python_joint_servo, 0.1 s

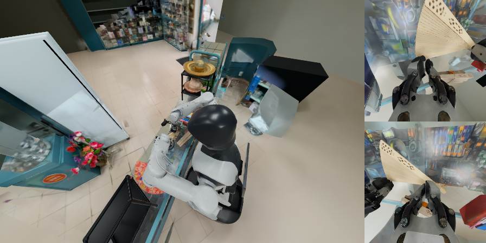R joints 30 -40 -33 -101 39 40 52, 429 -206 40, 11 17 -98, 1 -98 -18, 0. L joints 152 85 -143 -87 -89 32 -19, 404 -77 23, 7 -34 -94, -1 -94 34, 0. Camera 84 307 1041, 25 -54 -80, -91 -41 -1
right.servo_j([0.518, -0.702, -0.567, -1.771, 0.675, 0.693, 0.907])
right.gripper.move(0.000)
left.servo_j([2.648, 1.490, -2.504, -1.510, -1.560, 0.556, -0.339])
left.gripper.move(0.000)

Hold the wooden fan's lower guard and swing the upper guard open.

right.servo_j([0.509, -0.723, -0.556, -1.760, 0.686, 0.702, 0.899])
